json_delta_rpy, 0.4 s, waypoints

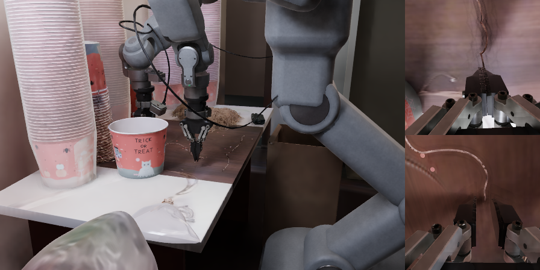R 487 -16 20, 1 0 -100, 15 99 0, 18. L 268 113 32, 0 0 -100, -100 0 0, 0. Camera -46 1098 428, 27 -91 -30, -96 -29 0

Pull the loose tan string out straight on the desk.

{"right": {"position": {"x": -8.7, "y": 3.4, "z": -3.7}, "rotation": {"roll": -0.1, "pitch": 0.0, "yaw": 2.2}}, "left": {"position": {"x": -0.1, "y": 0.0, "z": 0.1}, "rotation": {"roll": 0.0, "pitch": 0.0, "yaw": -0.1}}}
